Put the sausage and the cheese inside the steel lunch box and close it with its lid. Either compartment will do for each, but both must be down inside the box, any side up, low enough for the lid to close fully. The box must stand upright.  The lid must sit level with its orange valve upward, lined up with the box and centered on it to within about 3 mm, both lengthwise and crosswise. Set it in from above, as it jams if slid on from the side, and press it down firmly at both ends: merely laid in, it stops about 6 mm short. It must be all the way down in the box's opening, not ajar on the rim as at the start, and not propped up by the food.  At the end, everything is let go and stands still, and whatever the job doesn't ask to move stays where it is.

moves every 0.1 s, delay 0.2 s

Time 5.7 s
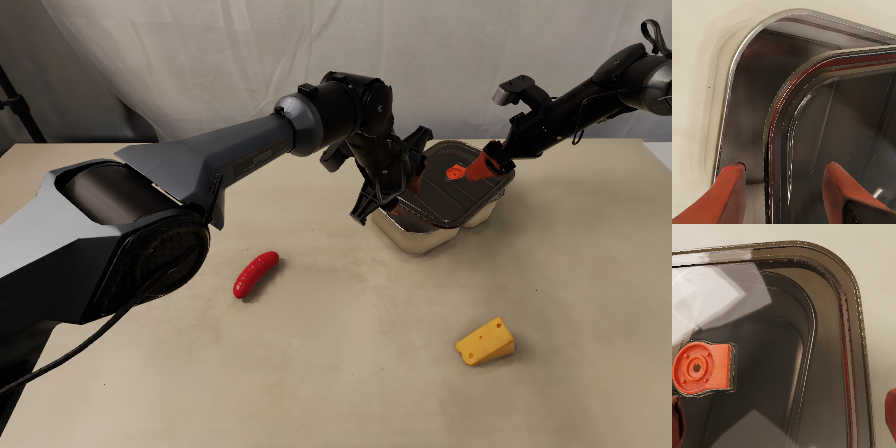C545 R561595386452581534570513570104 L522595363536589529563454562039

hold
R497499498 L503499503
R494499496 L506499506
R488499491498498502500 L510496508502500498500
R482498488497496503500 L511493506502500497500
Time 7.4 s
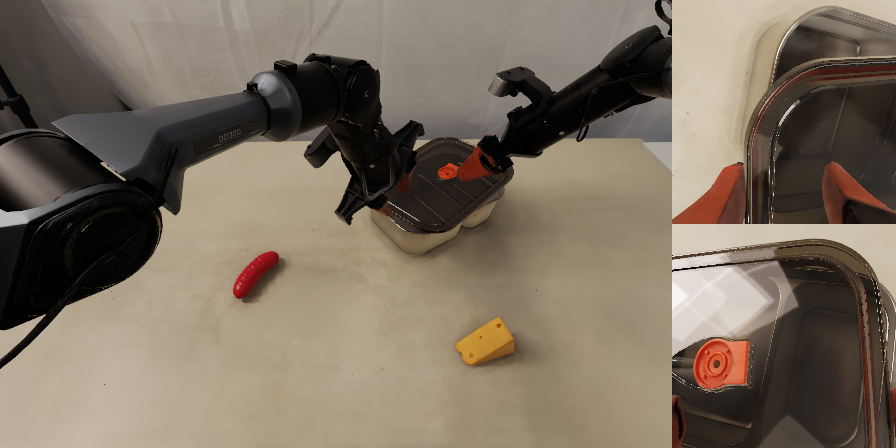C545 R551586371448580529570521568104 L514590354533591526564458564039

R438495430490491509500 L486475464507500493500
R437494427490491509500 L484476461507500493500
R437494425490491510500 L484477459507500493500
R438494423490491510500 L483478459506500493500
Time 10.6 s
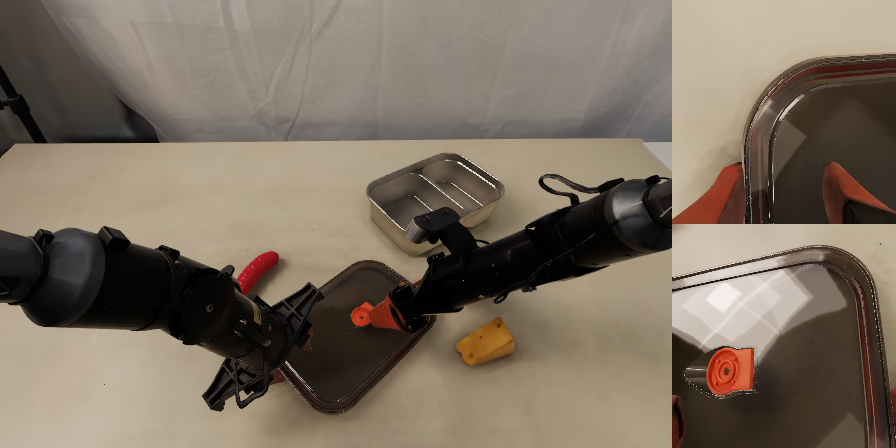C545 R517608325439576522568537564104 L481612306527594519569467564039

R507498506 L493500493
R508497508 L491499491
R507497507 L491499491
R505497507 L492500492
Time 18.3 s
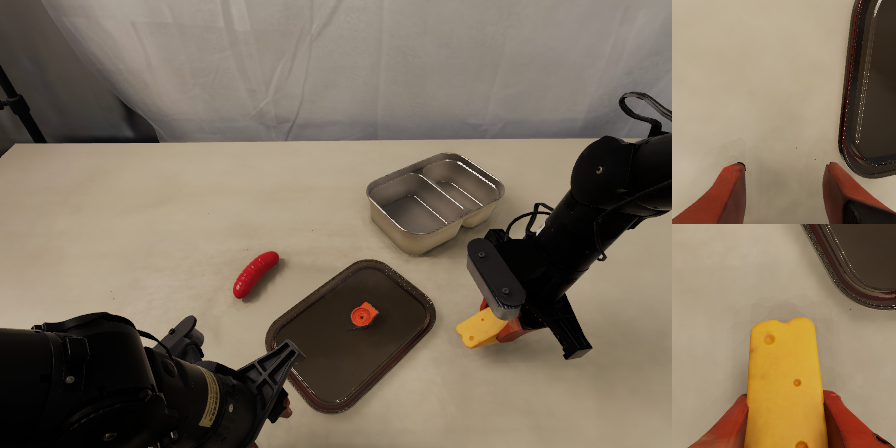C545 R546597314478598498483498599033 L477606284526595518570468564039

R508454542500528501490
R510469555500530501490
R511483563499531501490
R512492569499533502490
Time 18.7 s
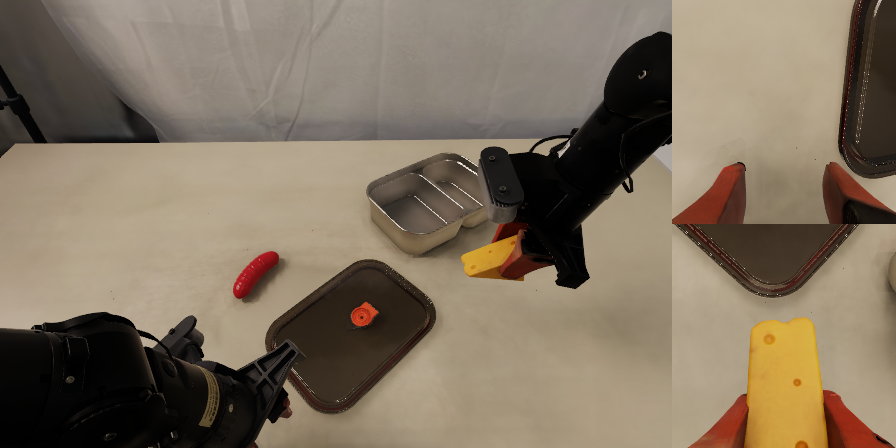C545 R546582328476597507515496599033 L477606284526595518570468564039

R512496571500533502490
R512497572500533502490
R513497572500533502490
R513498566502531502490
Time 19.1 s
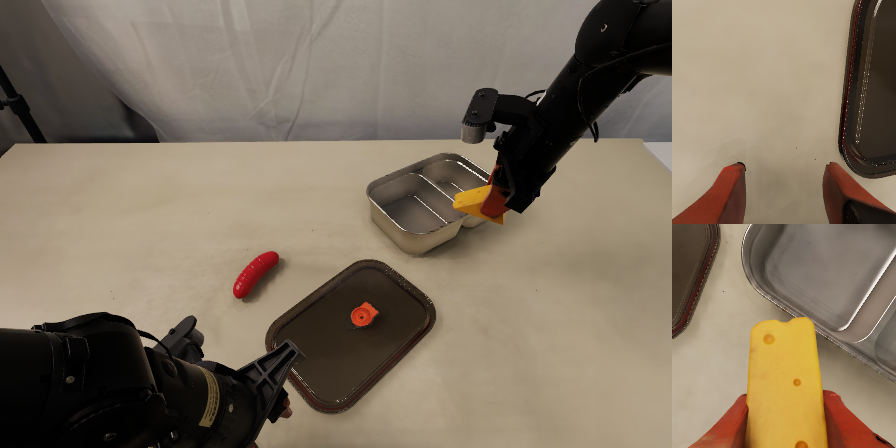C545 R548581352477596515549498587033 L477606284526595518570468564039

R513500560503529502490
R512508549502525501490
R511514542500523501490
R510514528499518500490
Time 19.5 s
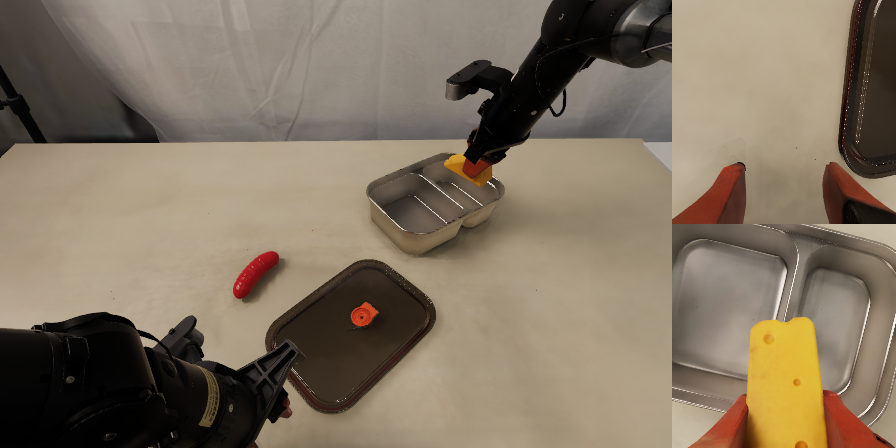C545 R550584374481595524574498567033 L477606284526595518570468564039

R508510518498513499490
R506502509499507499490
R505496504501504499490
R504493502
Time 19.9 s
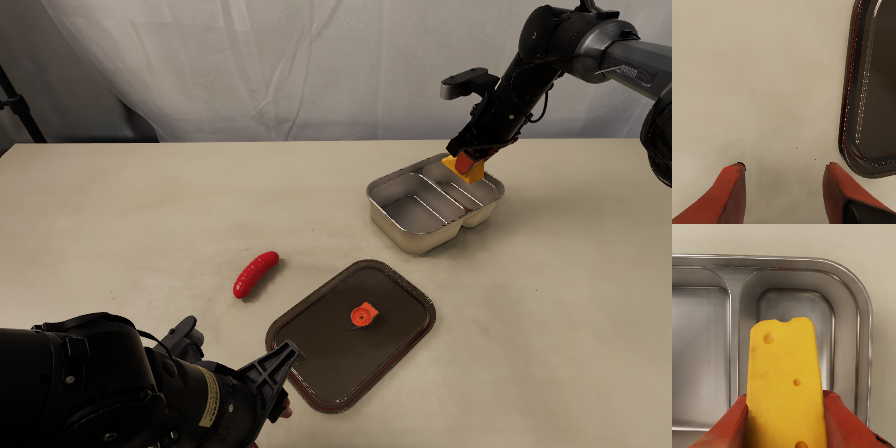C545 R551591381484596523584501554033 L477606284526595518570468564039

R504492502
R504492502
R503492502
R503492502
R502493502
R501494501
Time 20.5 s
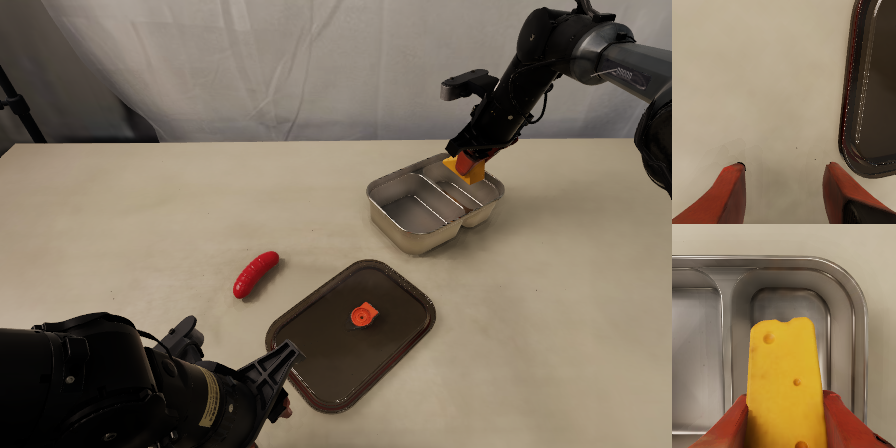C545 R552591381485596523584500554033 L477606284526595518570468564039

R501496501
R501498501
hold
hold
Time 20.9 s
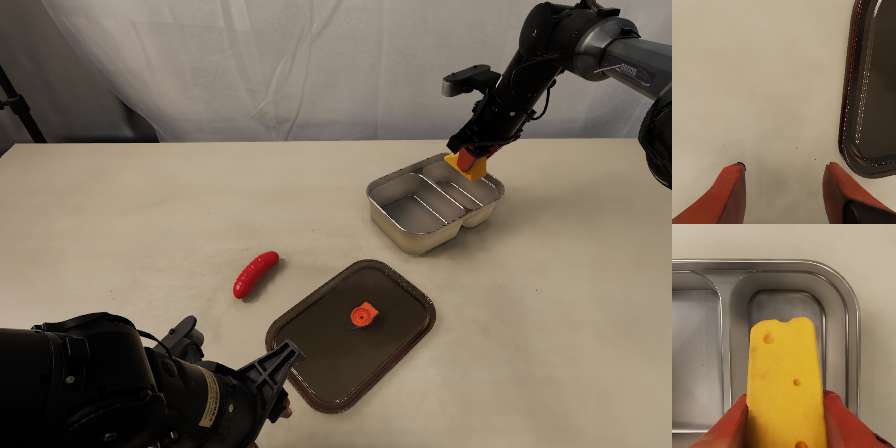C545 R552589381486596524585499553033 L477606284526595518570468564039

hold
R500507501
R500514501
R501527501499500500490
R500538499
R500544499
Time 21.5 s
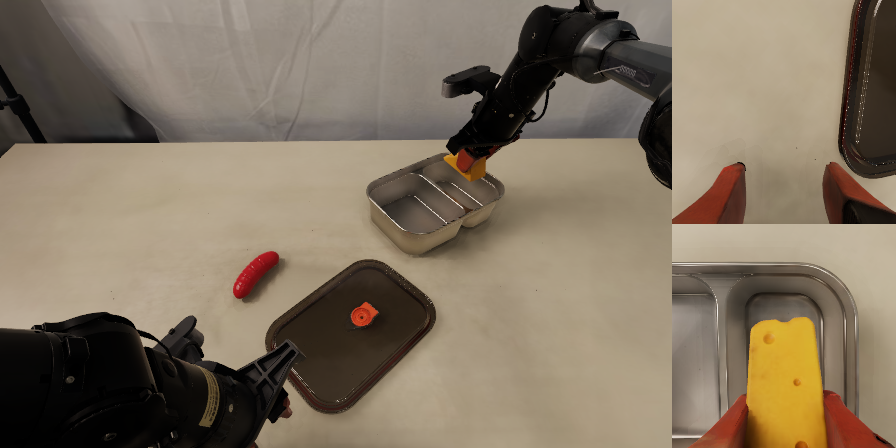C545 R552591382486596526585498553033 L477606284526595518570468564039

R500548499
R498540499
R498531498
R497519498
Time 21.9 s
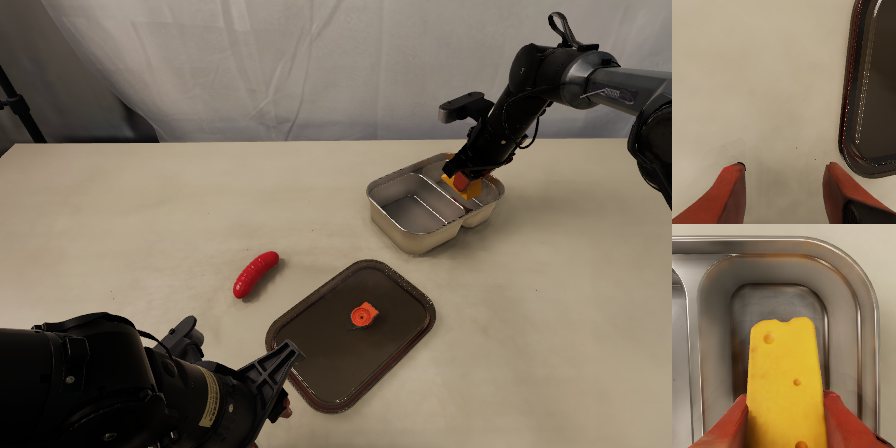C545 R553604382487596525585498552033 L477606284526595518570468564039

R496512498
R496509497
R496509497
R496509497497499501490
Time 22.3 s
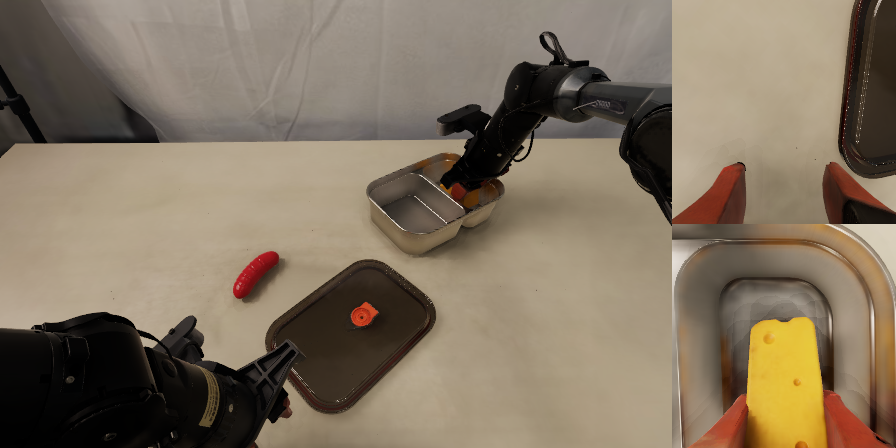C545 R553606382487596526585497553033 L477606284526595518570468564039

R497508497
R498505497
R498500498
R498498499
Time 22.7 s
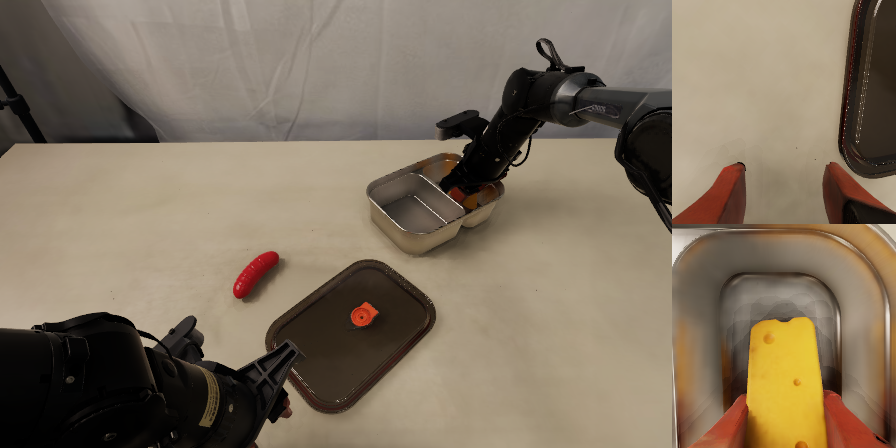C545 R553609382486596524585499553033 L477606284526595518570468564039

R498499499
hold
hold
hold
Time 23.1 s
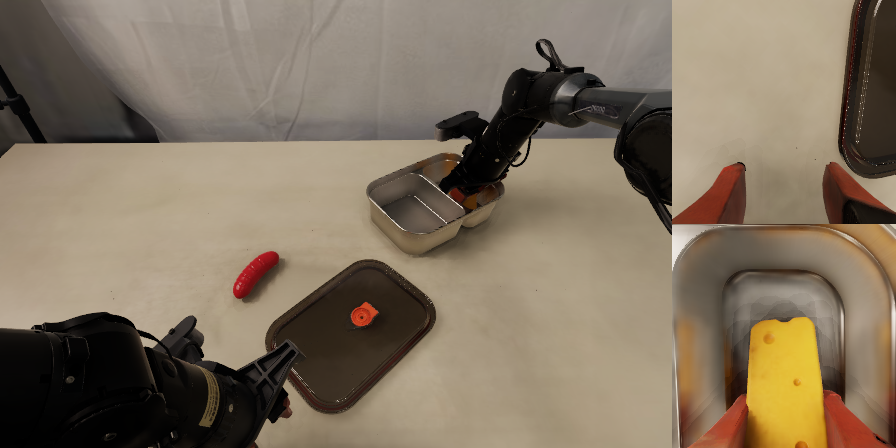C545 R553609381486596523585499553033 L477606284526595518570468564039

hold
hold
R501500500500500500514
R501500500500500500509
hold
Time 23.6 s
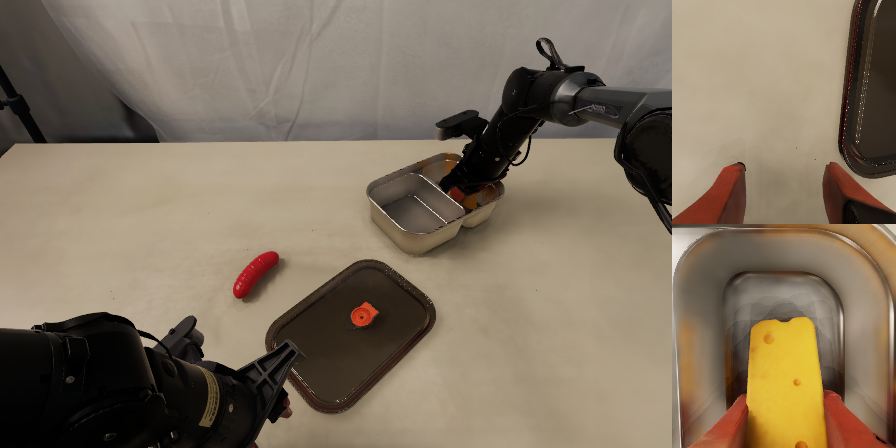C545 R553608381486596523585499553036 L477606284526595518570468564039

hold
hold
hold
R500491500
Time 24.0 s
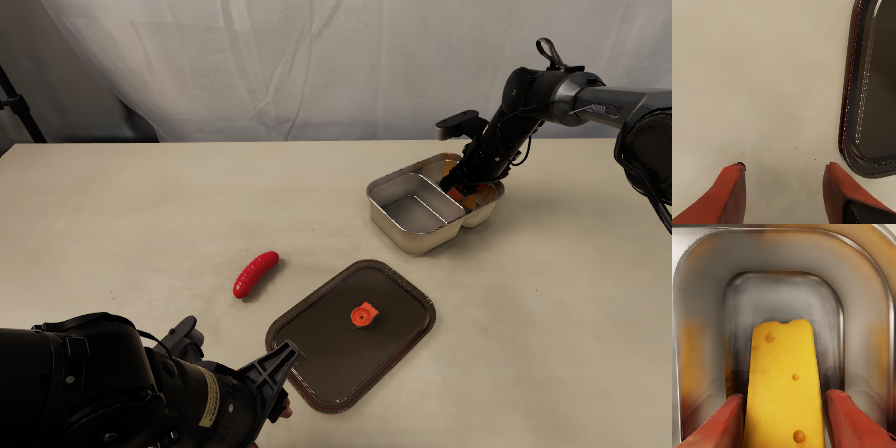C545 R553608381486596523585499553042 L477606284526595518570468564039

R500482500
R498465499500504501500
R496451498500508502500
R487451494500512503515
R478459490500514503515
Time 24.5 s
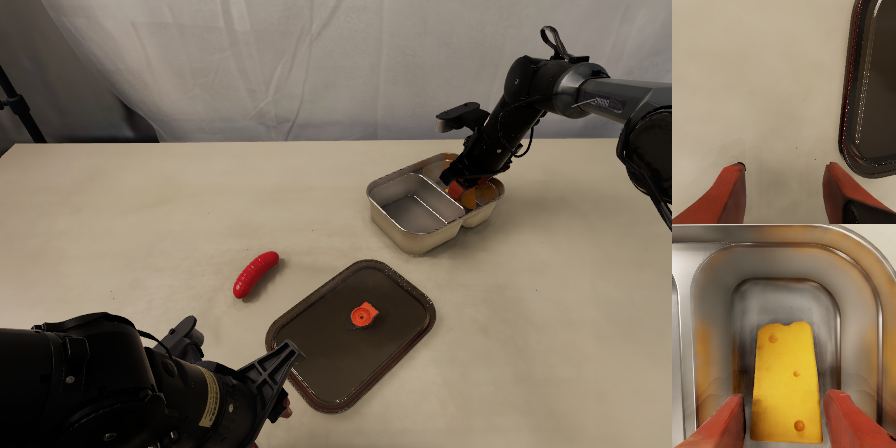C545 R552601381485596523586501551042 L477606284526595518570468564039

R461476482499517504508
R448488476499520505500
R437496470498523506500
R432498470499524506500
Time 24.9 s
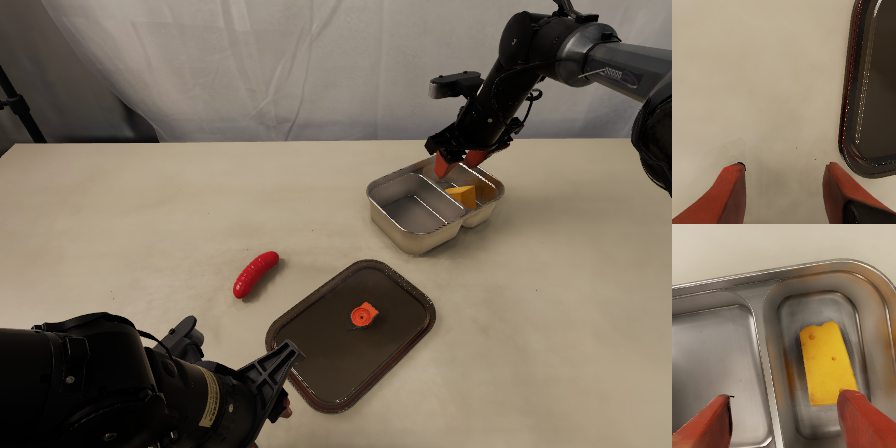C545 R540590376485596524593506535056 L477606284526595518570468564039

R430497471500526507500
R430497471500526507500
R431497471501527507500
R431497471500527507500
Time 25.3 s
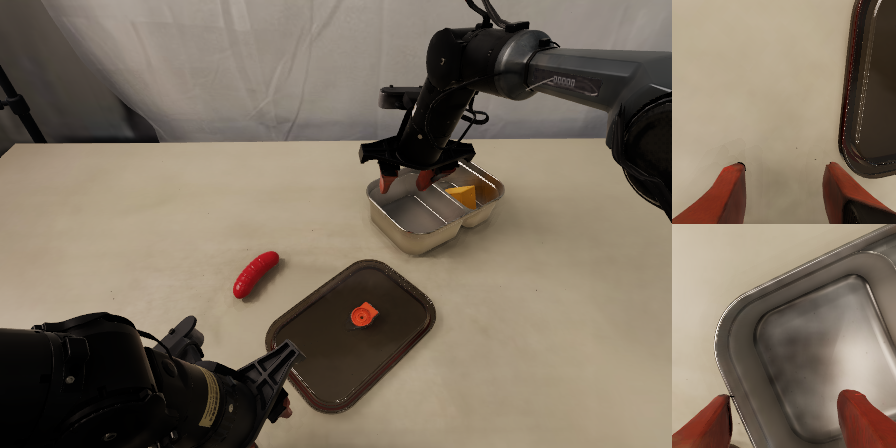C545 R516590364485596524599513509056 L477606284526595518570468564039

R431500471500527507500
R431503472500526507500
R433512472499526506500
R436518471499526506500
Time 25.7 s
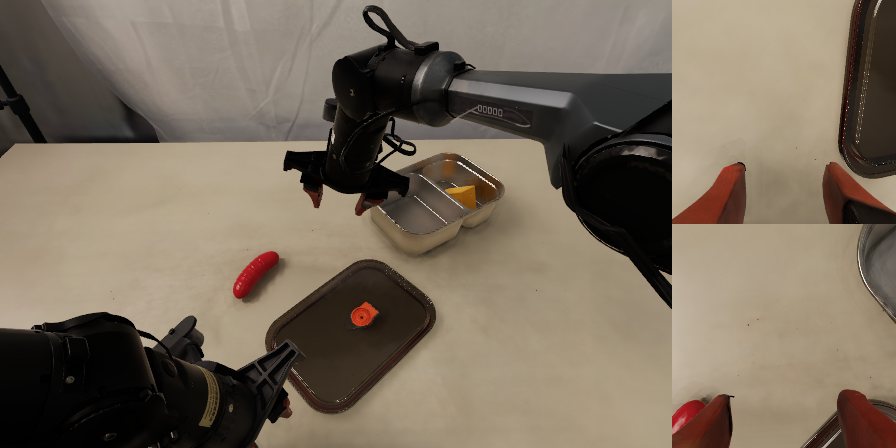C545 R491590353485595528596521481056 L477606284526595518570468564039

R445519475499523505500
R453517479499521504500
R468512486499515502500
R480508492500512501500
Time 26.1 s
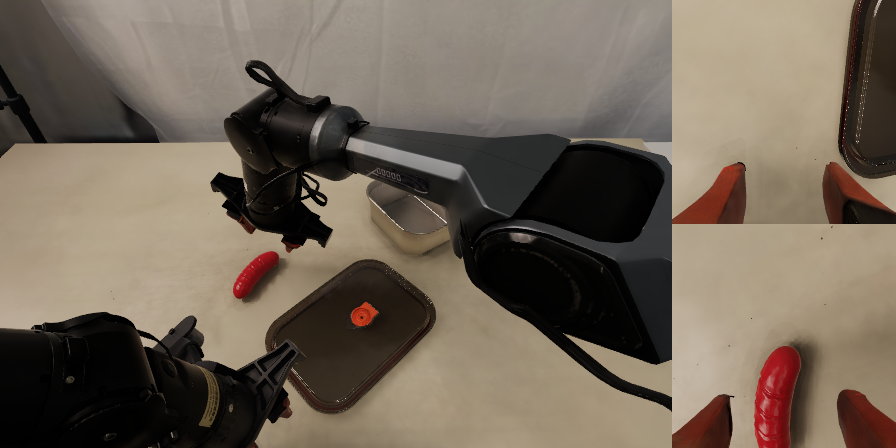C545 R468596343485594530586527457056 L477606284526595518570468564039

R493505498500507500500
R500502502501504499500
R503501504
R504500504
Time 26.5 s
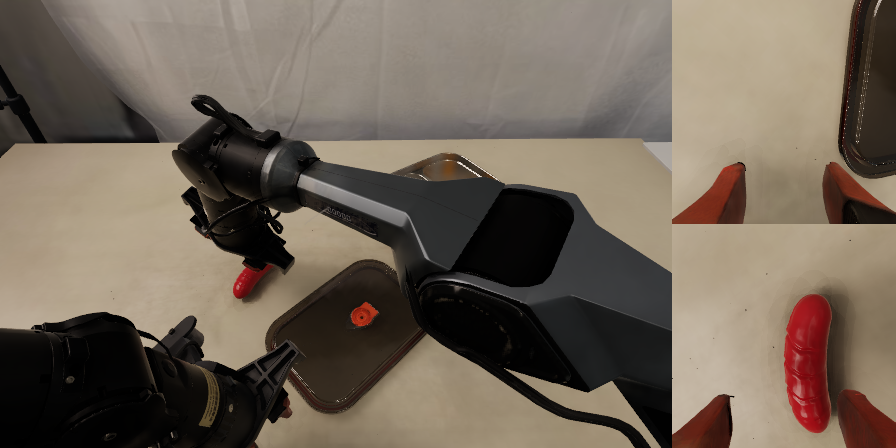C545 R463598339487594530581528449056 L477606284526595518570468564039

R504500503
R504501503
R503501503
R503501502
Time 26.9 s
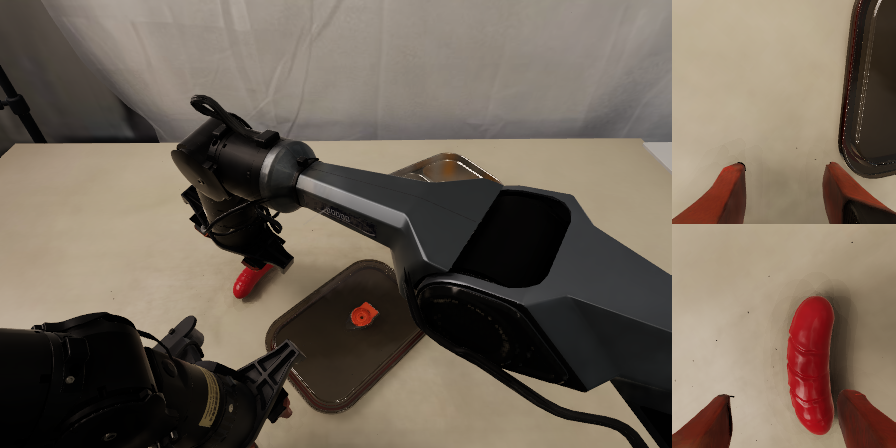C545 R463598340487594531581528449056 L477606284526595518570468564039

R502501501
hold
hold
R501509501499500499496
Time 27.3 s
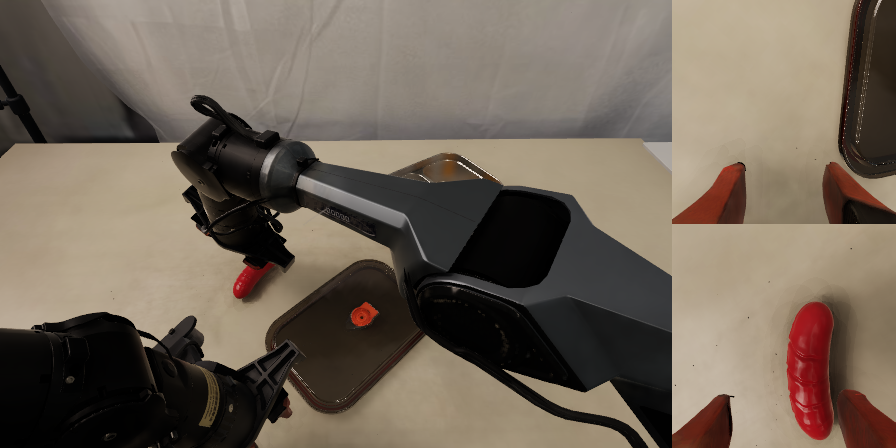C545 R463598341488594532581528449056 L477606284526595518570468564039

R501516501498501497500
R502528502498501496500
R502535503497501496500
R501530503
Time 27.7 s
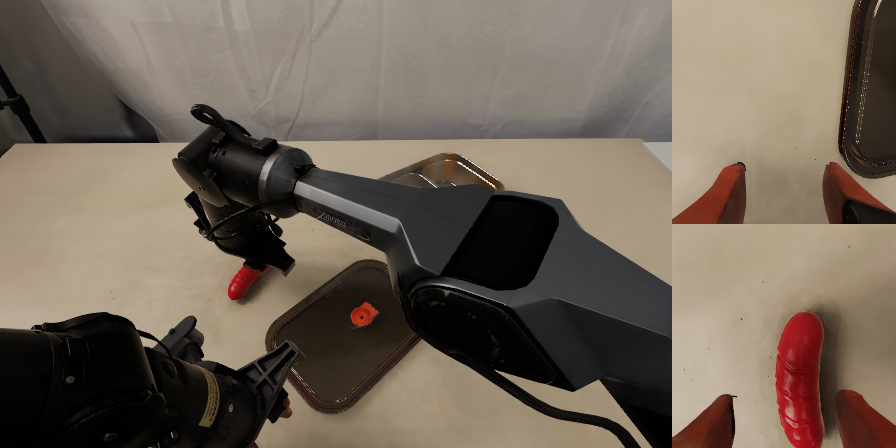C545 R464603341491595530582525448053 L477606284526595518570468564039

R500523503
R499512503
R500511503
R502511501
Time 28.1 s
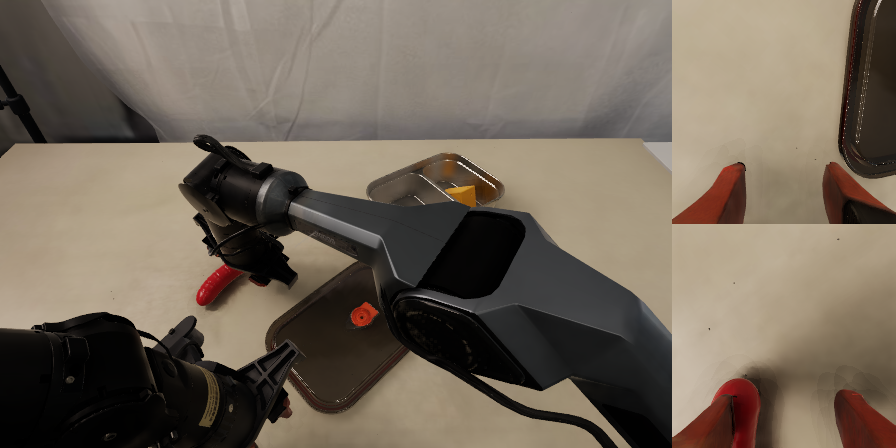C545 R464609341492595529582523447053 L477606284526595518570468564039

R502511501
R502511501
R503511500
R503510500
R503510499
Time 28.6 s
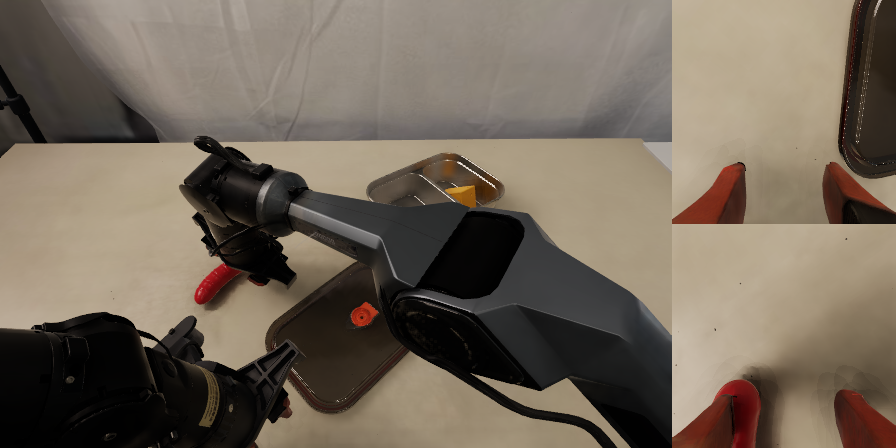C545 R463609342492595530582524447053 L477606284526595518570468564039

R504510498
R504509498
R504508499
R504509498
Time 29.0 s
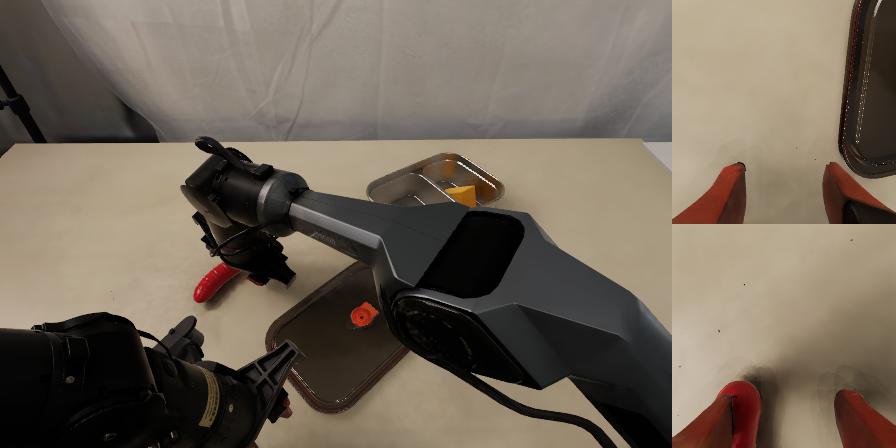C545 R463609342491595530582524448053 L477606284526595518570468564039

R504501498
R504494498
R502484498499501501500
R499474498500500504500
R490473496500500506500
R480472494501500508500
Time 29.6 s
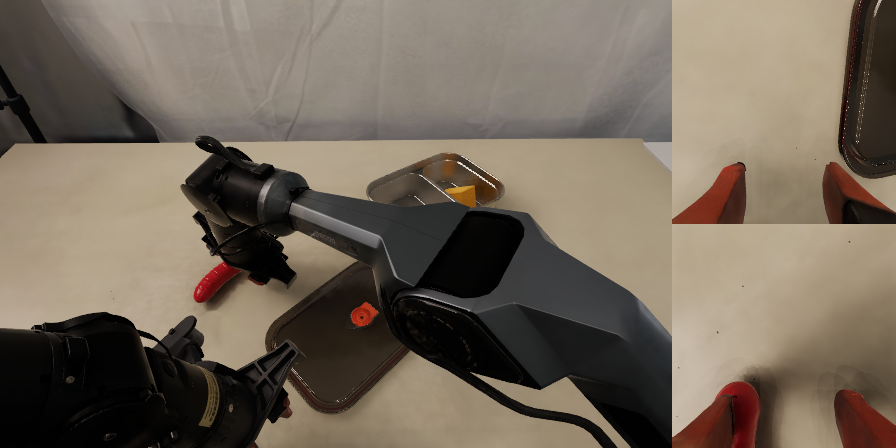C545 R464609342492595529581524447053 L477606284526595518570468564039

R468477493503500510500
R460484490503500512500
R463497490502499510500
R468505492502499509500
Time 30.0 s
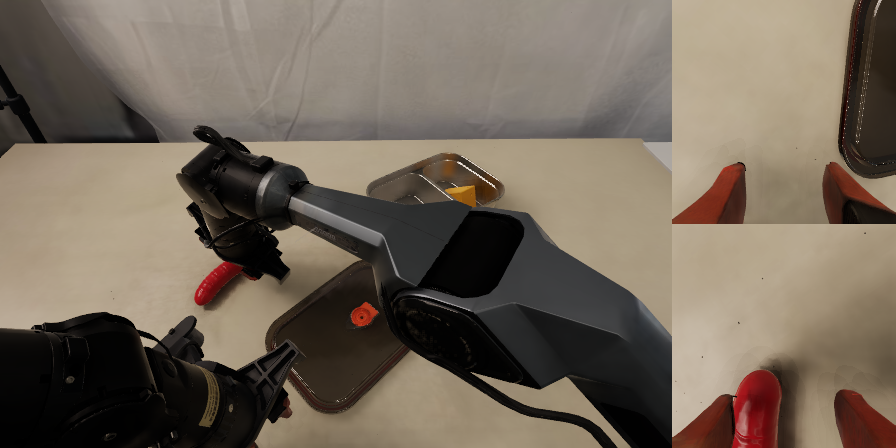C545 R460606342487594530580528446053 L477606284526595518570468564039

R476504497502499508500
R482500502502499507500
R486494502502499506500
R489494499501500504500
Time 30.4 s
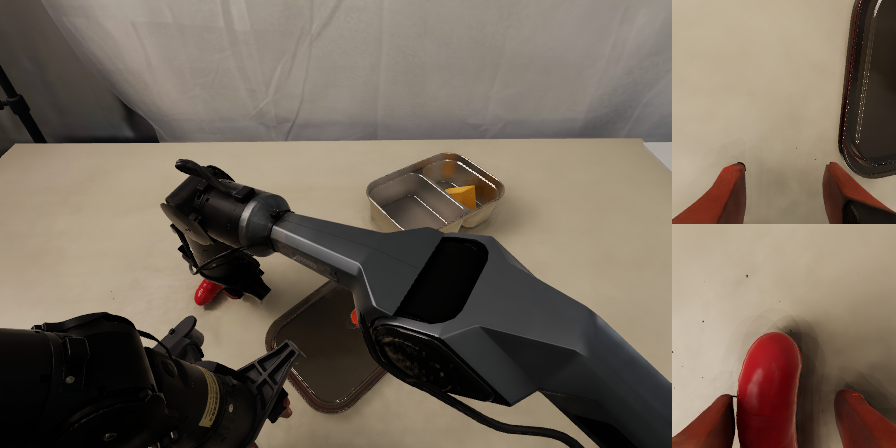C545 R453612339482594531578532447053 L477606284526595518570468564039

R491495498501500504500
R492495498500500503500
R492495497
R493495497
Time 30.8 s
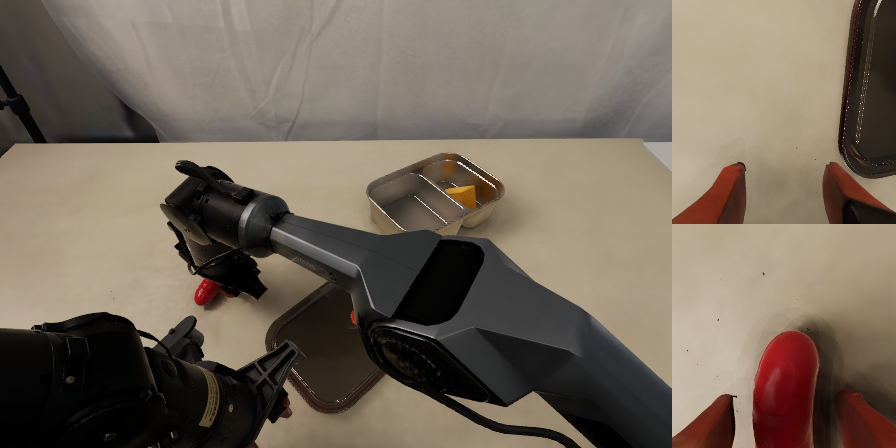C545 R452612340481593532578534447053 L477606284526595518570468564039

R495495496
R496496497
R496496497
R498496497
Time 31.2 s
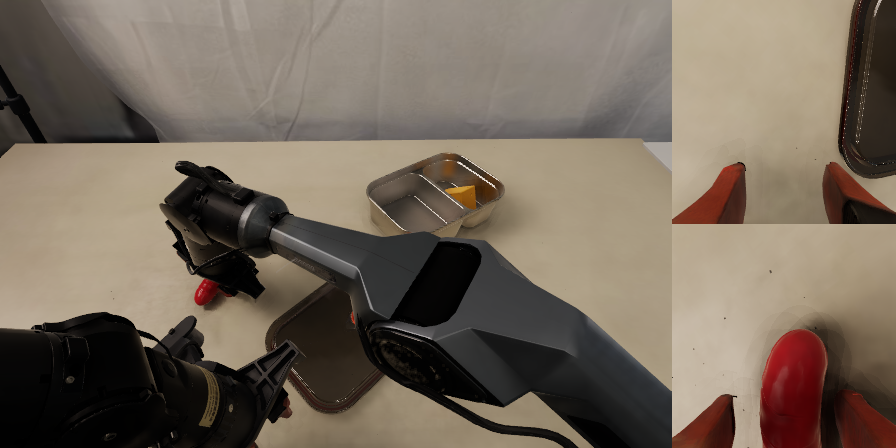C545 R451612340480593532577535447053 L477606284526595518570468564039

R499496498
R499497498
R499497499
R499497499
R499497499
R500497501
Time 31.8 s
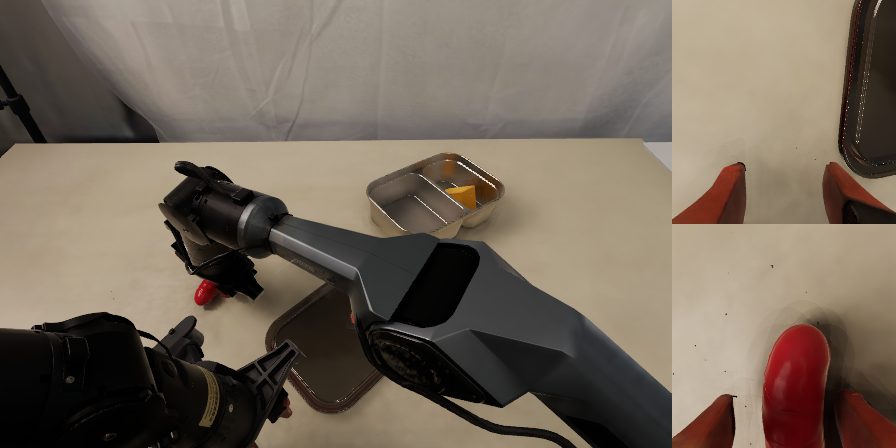C545 R450611340479593531577535447053 L477606284526595518570468564039

R500497501
R501497501
R501497501
R501498501
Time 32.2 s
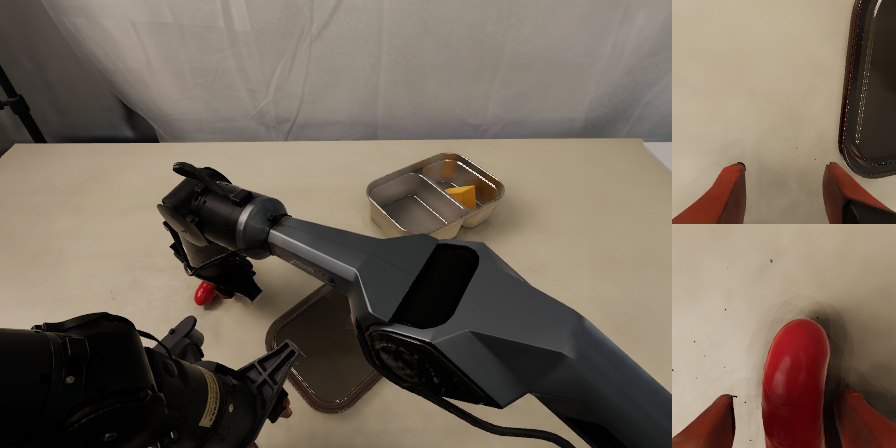C545 R450612339479593531577535446053 L477606284526595518570468564039

R500498501
R500498501
R499498501
R499498501
hold
R500501500501500501486
R500503500501500501486
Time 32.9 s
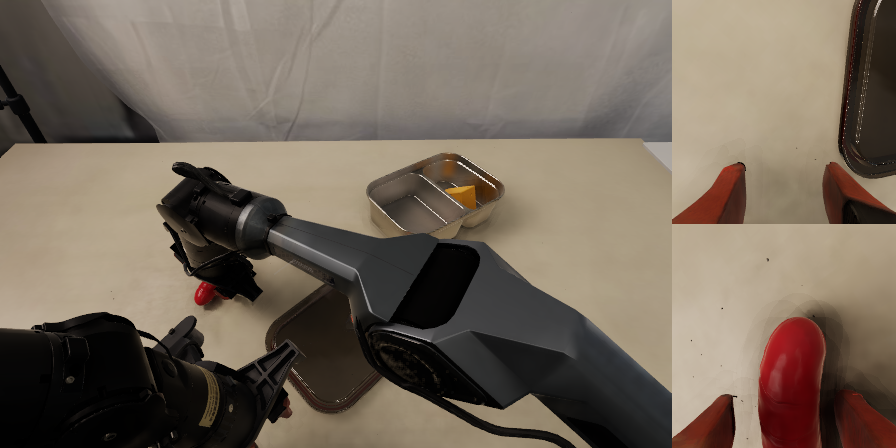C545 R451611339479593531577535446053 L477606284526595518570468564039

R499503501501500501471
R498502502501500501477
R498501502501500501488
R499501502501500501490
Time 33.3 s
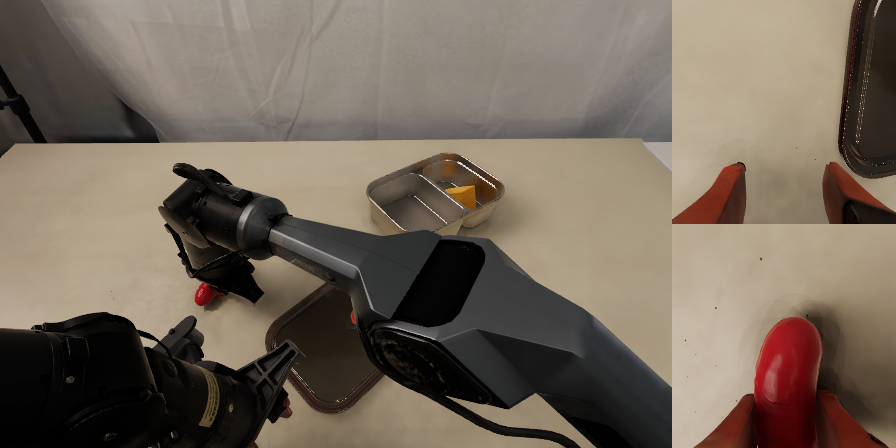C545 R451612339480593530577534446028 L477606284526595518570468564039

R498502502501500501490
R498501502501500501490
R502493503
R507485504
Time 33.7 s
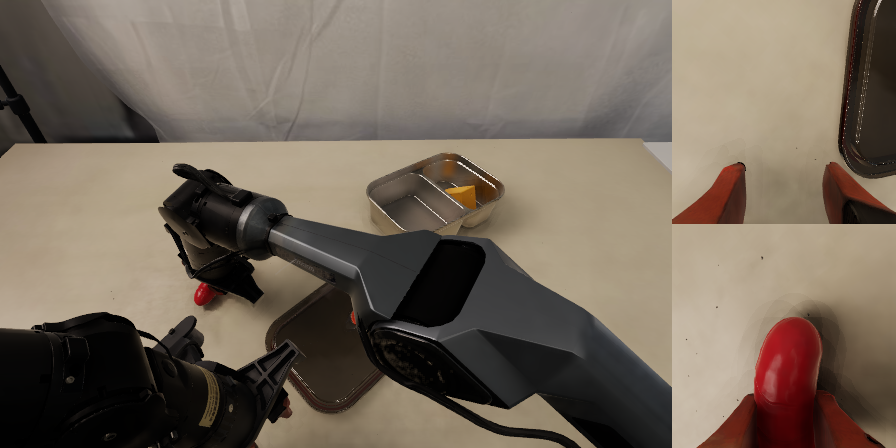C545 R451612339479593531577535446027 L477606284526595518570468564039

R515466507501495498490
R523450511501489495490
R536444515501486494490
R545444517501484493490
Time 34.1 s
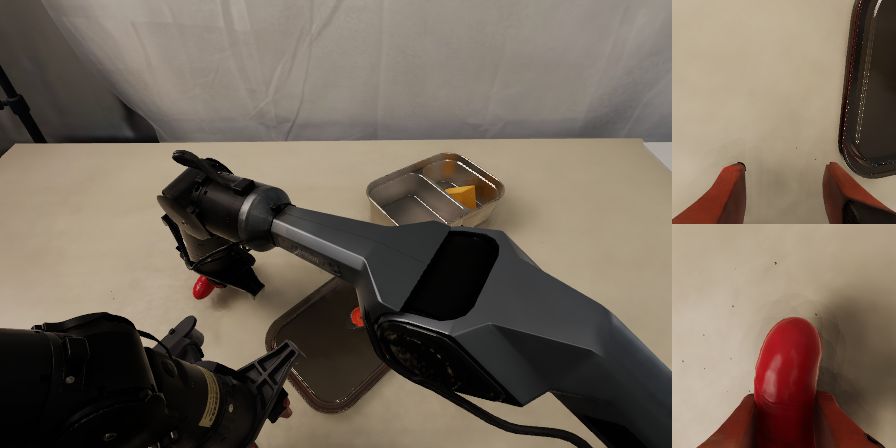C545 R452604340478592531580536451027 L477606284526595518570468564039

R555455521502483493490
R562467523501483492490
R567484523500483491490
R568494523499483490490
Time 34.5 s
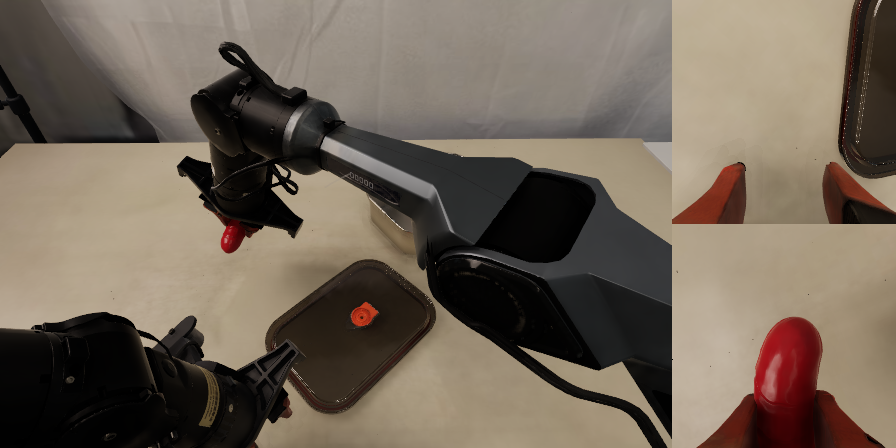C545 R468586347479593529590531468027 L477606284526595518570468564039

R570499524498482490490
R571500526499481491490
R574500526499481491490
R576500525500481491490
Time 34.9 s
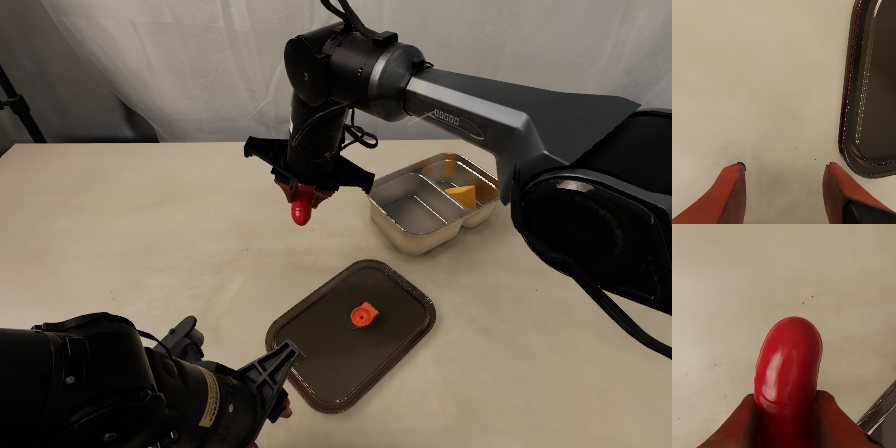C545 R490584356483595525597521486027 L477606284526595518570468564039

R574501524500481491490
R570503522501481492490
R558511517499484493490
R547518513497486493490
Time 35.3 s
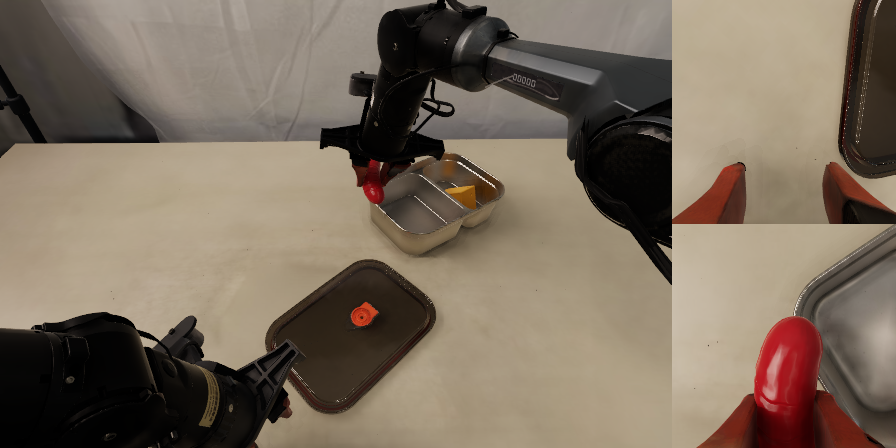C545 R515585365488596523599511506027 L477606284526595518570468564039

R531520508497489495490
R520522505496492496490
R511515502497496498490
R506509500498498499490
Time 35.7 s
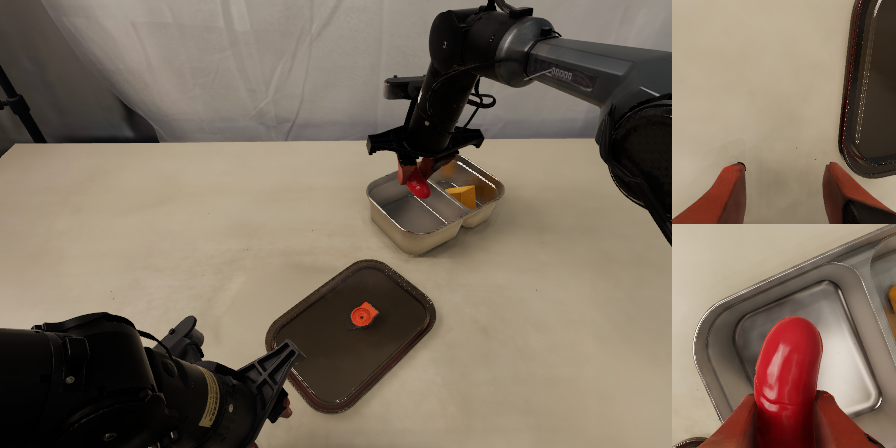C545 R527589369491597520598505519027 L477606284526595518570468564039

R504505500
R503504500
R503504500
R503504500
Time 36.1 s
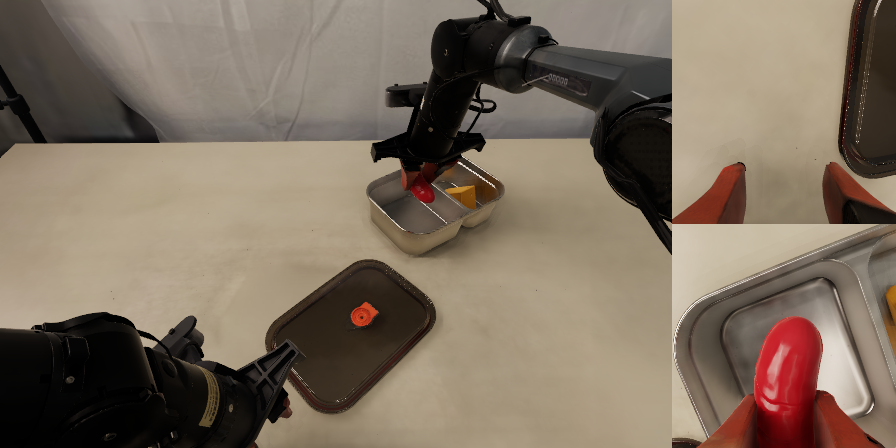C545 R527591369491598519598504521027 L477606284526595518570468564039

R503503500
R502503500
R501502500
hold
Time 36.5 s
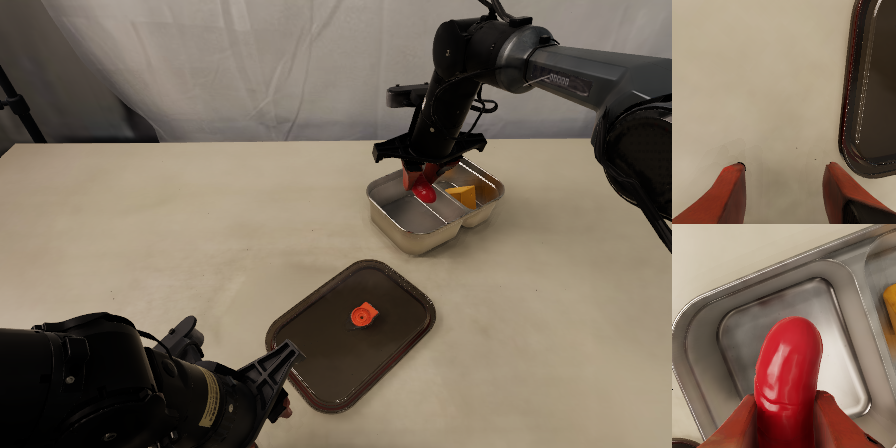C545 R528591369492598519598504521027 L477606284526595518570468564039

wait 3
R500507500
R500514500
R500526501
R499535502499500500490
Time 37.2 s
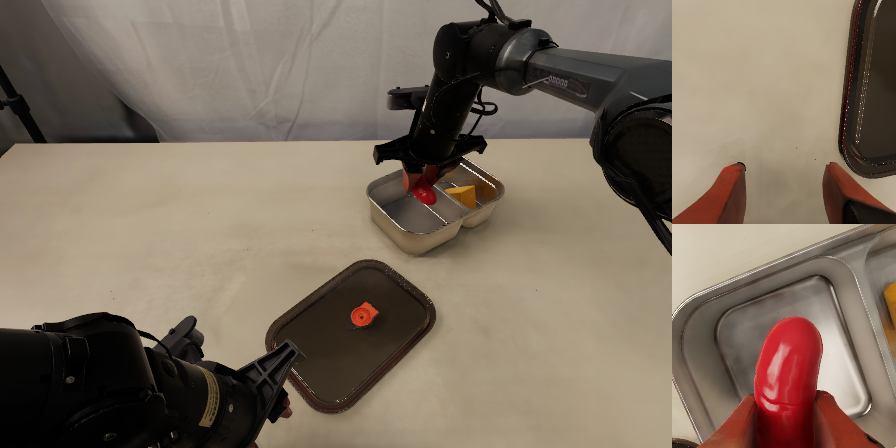C545 R528593369492598518598504521027 L477606284526595518570468564039

R499539503
R499539503
R499530503
R498521503
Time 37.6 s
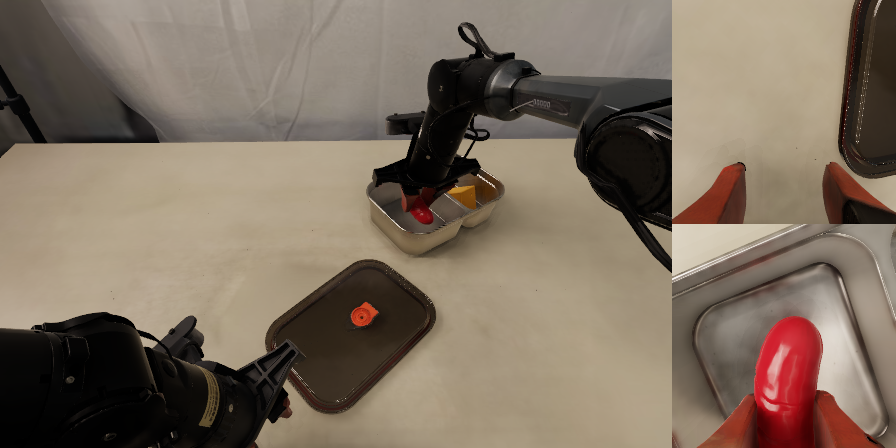C545 R529605369492598516598505521027 L477606284526595518570468564039

R498510503
R498504502
R498501502
R498500501
